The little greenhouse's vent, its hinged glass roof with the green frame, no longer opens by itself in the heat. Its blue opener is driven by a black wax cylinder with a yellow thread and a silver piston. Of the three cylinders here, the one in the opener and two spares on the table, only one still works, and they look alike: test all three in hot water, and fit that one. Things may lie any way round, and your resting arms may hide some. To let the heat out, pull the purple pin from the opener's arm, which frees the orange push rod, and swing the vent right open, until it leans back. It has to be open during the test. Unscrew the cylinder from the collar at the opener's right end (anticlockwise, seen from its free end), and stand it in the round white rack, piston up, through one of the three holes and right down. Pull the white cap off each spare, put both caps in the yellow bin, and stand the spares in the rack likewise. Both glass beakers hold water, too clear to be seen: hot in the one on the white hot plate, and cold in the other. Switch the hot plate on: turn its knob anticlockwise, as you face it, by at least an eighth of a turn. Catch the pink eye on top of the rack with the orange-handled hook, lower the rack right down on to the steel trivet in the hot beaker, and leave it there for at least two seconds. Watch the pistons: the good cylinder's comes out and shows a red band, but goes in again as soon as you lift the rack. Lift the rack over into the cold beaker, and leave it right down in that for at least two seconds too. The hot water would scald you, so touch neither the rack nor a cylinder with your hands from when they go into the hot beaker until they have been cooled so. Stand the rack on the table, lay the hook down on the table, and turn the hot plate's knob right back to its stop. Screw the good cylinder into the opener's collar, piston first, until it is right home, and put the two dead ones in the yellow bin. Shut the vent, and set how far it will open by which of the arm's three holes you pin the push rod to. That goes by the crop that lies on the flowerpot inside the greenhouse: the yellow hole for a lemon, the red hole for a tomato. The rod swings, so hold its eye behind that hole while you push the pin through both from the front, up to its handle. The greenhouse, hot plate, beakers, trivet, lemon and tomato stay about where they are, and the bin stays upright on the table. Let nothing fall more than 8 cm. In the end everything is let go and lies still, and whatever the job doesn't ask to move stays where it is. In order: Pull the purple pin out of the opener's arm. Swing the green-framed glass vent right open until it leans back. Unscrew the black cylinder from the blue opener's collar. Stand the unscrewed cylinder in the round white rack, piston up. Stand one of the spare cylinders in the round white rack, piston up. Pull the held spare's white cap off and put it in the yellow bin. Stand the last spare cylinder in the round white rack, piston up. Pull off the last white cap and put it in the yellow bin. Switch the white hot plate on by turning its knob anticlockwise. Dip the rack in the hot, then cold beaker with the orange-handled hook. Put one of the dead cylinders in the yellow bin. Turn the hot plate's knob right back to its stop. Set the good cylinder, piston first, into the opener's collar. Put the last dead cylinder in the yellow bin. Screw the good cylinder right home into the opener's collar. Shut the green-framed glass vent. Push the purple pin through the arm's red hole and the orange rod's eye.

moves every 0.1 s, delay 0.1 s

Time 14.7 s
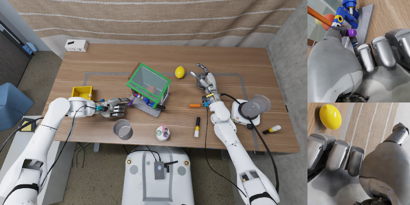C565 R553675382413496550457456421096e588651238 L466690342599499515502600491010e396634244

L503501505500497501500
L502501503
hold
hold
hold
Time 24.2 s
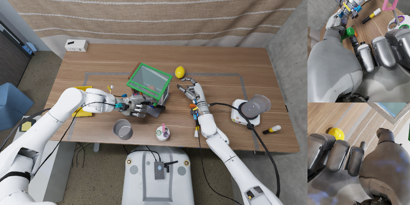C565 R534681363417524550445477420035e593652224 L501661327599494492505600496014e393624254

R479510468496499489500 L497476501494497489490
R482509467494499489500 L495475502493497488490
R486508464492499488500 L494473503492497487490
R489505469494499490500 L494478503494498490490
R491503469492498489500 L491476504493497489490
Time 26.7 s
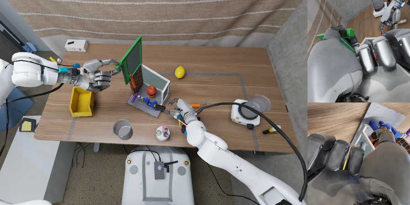C565 R517686329441580513444472422035e601645231 L464617347596482520520598491014e381598249

L486500507502498505490
L489501505502499504490
L489502506502499505490e498490499
L489502506502499505490e498489499
Re504495504 L490502505501498504490
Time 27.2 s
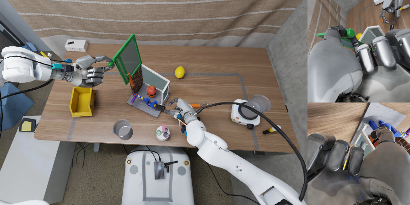C565 R516686329441580513444472422035e602645232 L457617350597491522510599496014e380595249

Re505495505 L492502504501499503490
R502499502 L493502504501499503490
L493502503
L493502503501499502490
L495502503
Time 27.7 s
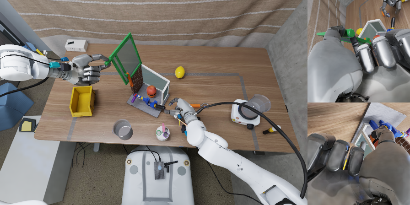C565 R517686329441580513444472422035e603644233 L453618352597495523505600498014e380593249

L498501501
hold
hold
hold
R494503503 L499501500500500501523
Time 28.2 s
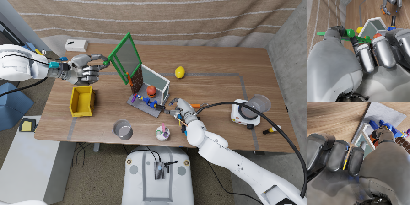C565 R517686329441580513444472422035e602644233 L453618353597496524504600498014e380593249

R489505506 L499501500500500501523
R485506507 L500500500500500501515
R485506507 L501498500
R485506507 L501498500
R485506507
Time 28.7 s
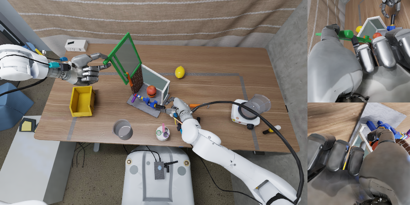C565 R512688332441580514444472422035e599645236 L452619352597497524503600498031e380593249

R490504504500499500473e496499511 L497499494
R495501501500499500473e501496508 L494500488
R501499502500500499493 L493501488
R502500502503499498495 L494502490
R502500501506498497495 L495501492
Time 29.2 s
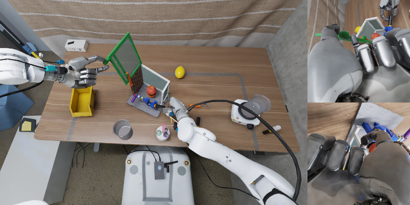C565 R508690333441580513445472421017e597645240 L451619349597497524504600498031e379591245

R502500501506497497495 L495502493
R502500501506497497504 L495501493
R502500501506498497500 L495501493
R502500501504499497500e506493505 L496501495
R502500502508496495500e511489506 L498502498
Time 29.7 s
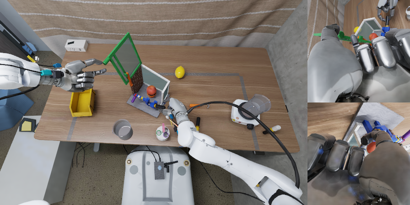C565 R508690333444581518448482417017e601643239 L448619345597497524504600498031e377589241

R502499502514493492500
R502500501516492491500
R502500501516492492500
R502500501516492492500
R502500501516492492500
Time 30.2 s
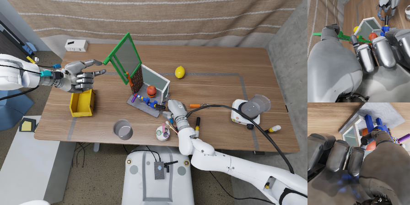C565 R508690333451582531458509410017e606638240 L448619345597497524503600498031e377589241

R502500501516492491500
R503500502516492491500 Le501507501
R503501502515492492500 Le501508501
R503501502515492492500
R503500502516493492500
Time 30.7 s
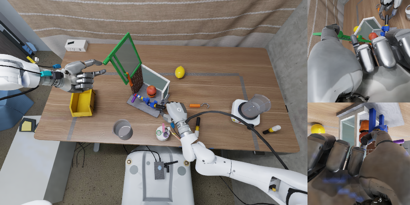C565 R508690332457577546476539411017e608636239 L448619345597497524503600498031e377591241

R503500502516493492500
R503500502516493492500
R503500502516492492500
R503500503516492492500
R502500503516493492500
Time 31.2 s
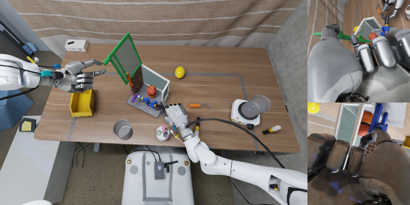C565 R509690332459568561496565424017e609635240 L448619345597497524503600498031e377591241

R502500503516493492500e496505499
R502500503515493492500e496505498
R503500503515493492500
R502500503516493492500
R501500504516493492500 Le501506501
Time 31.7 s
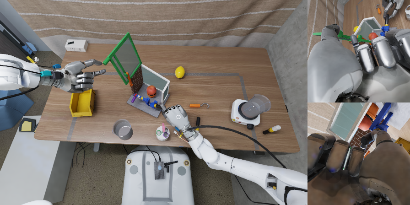C565 R509690332458555572517583446017e607636241 L448619345597497524503600498031e377591241

R501500504515493492500 Le501506501
R501500504509496496500e495505500
R501499504503499499500e497504497
R502499504
R501499503
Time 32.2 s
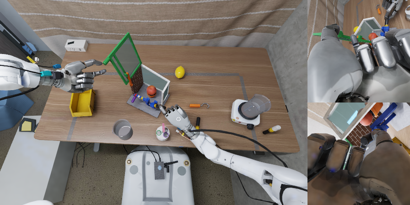C565 R509690332456546577528588462017e605638242 L448619345597497524503600498031e378592241

R501499503
R501499503
R501499503
R501499503
R502499503
R502499502
R501499502
R501499502
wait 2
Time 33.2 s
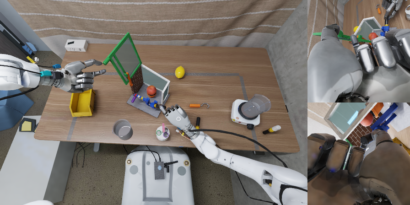C565 R509690332456546577527588462017e605638242 L448619345597497524503600498031e378593241

R500499500500500500516
R500499500500500500516
R500499500500500500507
R497502495
R497503494
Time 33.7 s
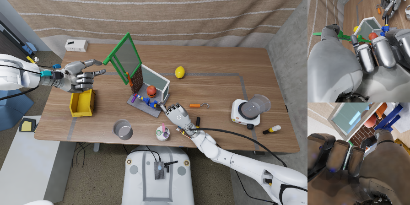C565 R510689334458546578527589463026e605638242 L448619345597497524503600498031e378593241

R497503495
R498502496493503504500
R499501497487506507500
R499499497485507508500
R499498499485508508500
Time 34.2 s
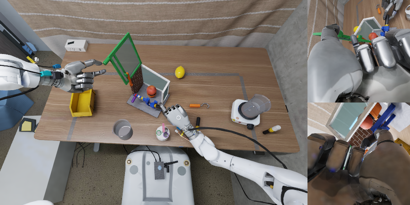C565 R509690333458553574519585450026e606638240 L448619345597497524503600498031e378593241

R499497499485508508500e504502485
R499497499485508508500e503503485
R500498499485509508500
R500497499485508508500
R499496499485508509500
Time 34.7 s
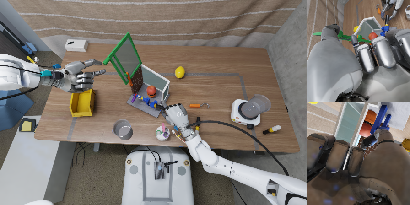C565 R509691333460567563499568427026e608638235 L448619345597497524503600498031e378593241

R500496500485508508500
R499497499485508508500
R499496500486508508500
R499496501486508508500
R497495501485508509500
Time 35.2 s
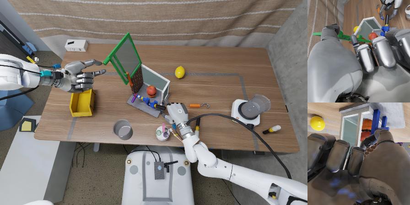C565 R510691333459577549479544413026e608639233 L448619345597497524503600498031e378593241

R498494501485508509500
R498494501486508508500
R498494502486508508500
R498495502486509509500
R499494503486509508500
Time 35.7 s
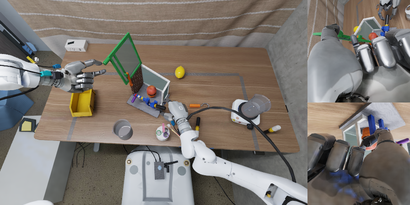C565 R510691332453582533461514409026e605641233 L448619345597497524503600498031e378593241

R499495502485508508500
R499494503486508509500
R500494504486509509500
R500495503486509508500
R500494504486509508500
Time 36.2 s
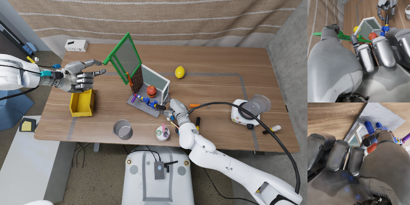C565 R509690332445582517449483416027e599646234 L448619345597497524503600498031e378593241

R500495504492506505481
R501496504498503502481
R501500501500501500494
R500500501500500500495
R500500501500500500495
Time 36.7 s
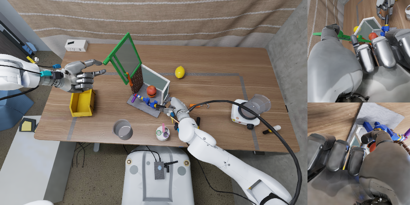C565 R509689333441580513445472421017e595648236 L448619345597497524503600498031e378593241

R501500501506497497504
R501500501513493494500
R501500500516492492500
R501500500516492492500
R501501500516492492500
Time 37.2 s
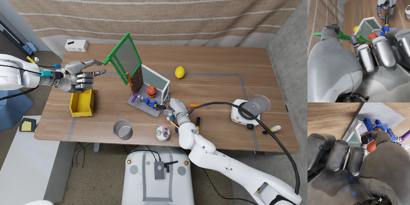C565 R509689333446581522450490414017e600645234 L448619345597497524503600498031e378593241

R501501500516491491500
R501500500516492491500
R501501500515492492500
R501501501515492492500
R502501501516492492500
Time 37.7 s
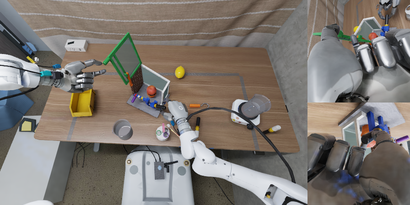C565 R509689332454580537465522409017e606641233 L448619345597497524503600498031e378593241

R502500501516492492500
R502500501515492492500
R502501501515492491500
R502501502516492491500
R502501502516492492500
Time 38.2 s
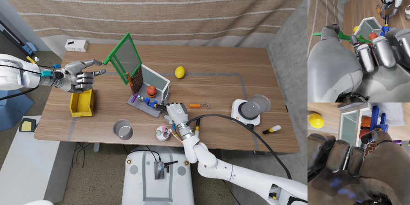C565 R509689332459574553483551415017e608638233 L448619345597497524503600498031e378593241

R502501502515492492500
R502500502515492492500
R502500502516492492500
R503501502516492492500
R502501503515492492500
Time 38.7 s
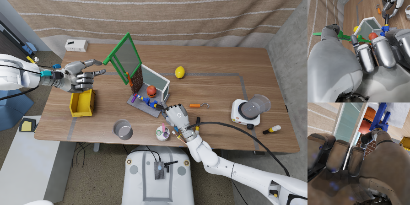C565 R509689331459563566504574432017e608638235 L448619345597497524503600498031e378593241

R502501503515493492500
R501500503515493492500e494505503
R502500504515492492500e493506503
R503500504515493493500
R502500504509496496500
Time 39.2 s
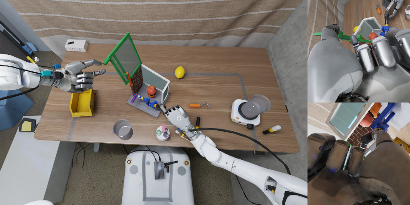C565 R510689331457549575525587457017e606639237 L448619345597497524503600498031e378593241

R501500504503499499500
R501499503
R502499503
R502499503
R501499503
R501499503
R501499503
R501499502
R501499502
R501499502
R501499502
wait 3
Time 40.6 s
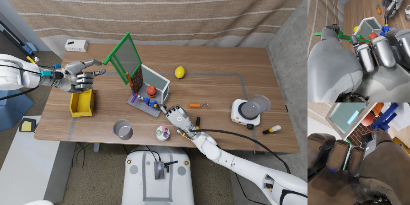C565 R510690332456546577527588462017e605639238 L448619345597497524503600498031e378593241

R500499501500501500516
R500499501500501500516
R499500499500500500507
R496502494
R497502494
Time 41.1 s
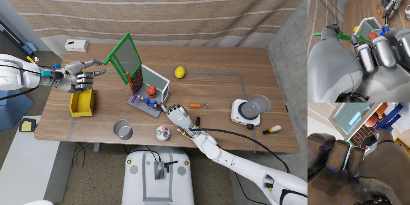C565 R511689334457546578527589463026e605639238 L448619345597497524503600498032e378593241

R498502496
R499503496493502503500
R499502498486506507500
R499500498484508508500
R500498498485508508500
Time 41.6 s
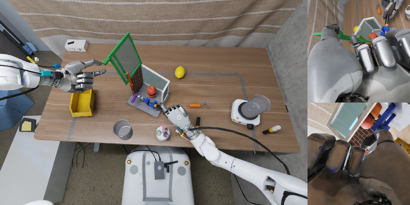C565 R510690333458553574519584450026e606639236 L448619345597497524503600498032e378593241

R500498498486508508500
R500497499485508507500
R500498499485508507500
R501496500486508508500e501503487
R500498499485508508500e500504488
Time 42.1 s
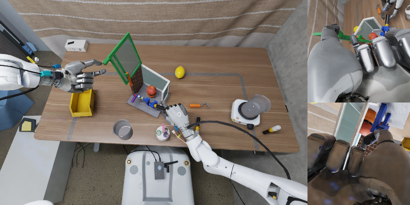C565 R510690332460567563499569427026e608639232 L448619345597497524503600498032e378593241

R500498500485508508500
R499496500485508508500
R499495500485508508500
R498495500486508509500
R499496501486508509500
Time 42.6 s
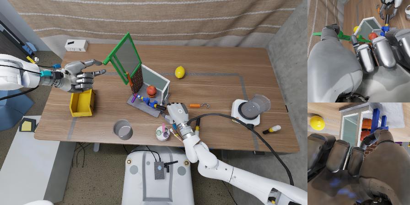C565 R510690332458577549479544413027e607640229 L448619345597497524503600498032e378593241

R499496501485509508500
R500495501485509508500
R498494501486508508500
R500495502486508508500
R500495503485508508500
